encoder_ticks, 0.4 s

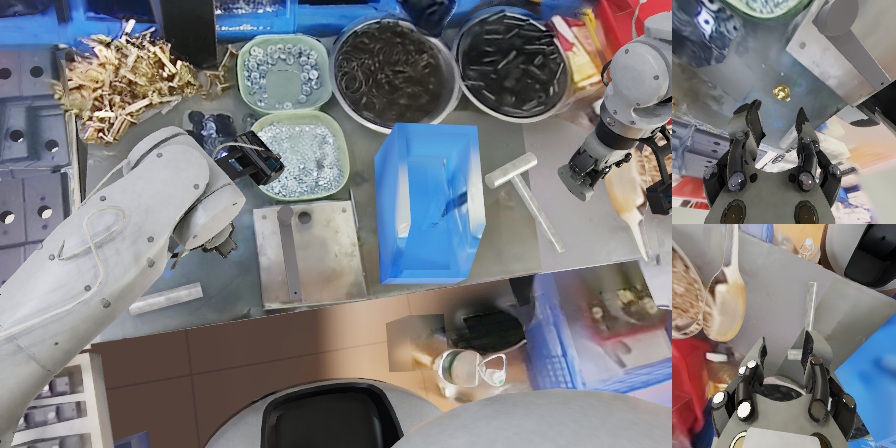R joints 28 -59 -70 -79 -142 0 -58, 377 -355 92, -29 -12 -95, -37 93 0, 50. L joints 41 -47 -26 -98 36 -8 -76, 374 195 59, 6 -7 -100, -83 -56 -1, 44. Camera 177 187 877, 22 -19 -96, -16 -97 16
2362,1375,1256,1146,427,2043,1391,50,2518,1518,1752,932,2462,1953,1178,44

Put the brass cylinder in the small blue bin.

2362,1375,1256,1146,427,2043,1391,49,2491,1520,1808,952,2452,1962,1217,43
